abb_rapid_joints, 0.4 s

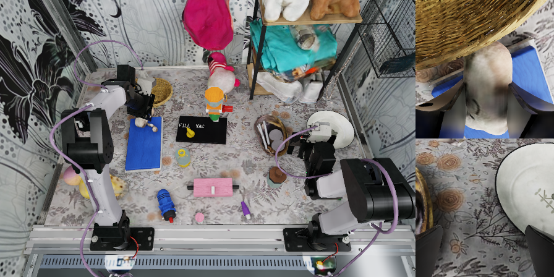R joints 1 89 9 65 8 0, 340 -326 47, 96 -13 -26, -12 -99 4, 90. L joints -1 120 90 -36 12 18, 460 286 42, 41 -18 -90, -36 -93 3, 36. Camera -117 6 852, 50 3 -86, 1 -100 -3
T_ROB_R: MoveAbsJ [0.8,89.2,8.6,65.1,8.4,0.0], vmax, fine, tool0;
T_ROB_R: g_MoveTo 90.2;
T_ROB_L: MoveAbsJ [-0.6,119.9,89.6,-36.0,11.8,18.2], vmax, fine, tool0;
T_ROB_L: g_MoveTo 36.4;

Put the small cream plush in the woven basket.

T_ROB_L: MoveAbsJ [-0.8,115.9,92.6,-42.5,10.9,17.8], vmax, fine, tool0;
T_ROB_L: g_MoveTo 0.0;
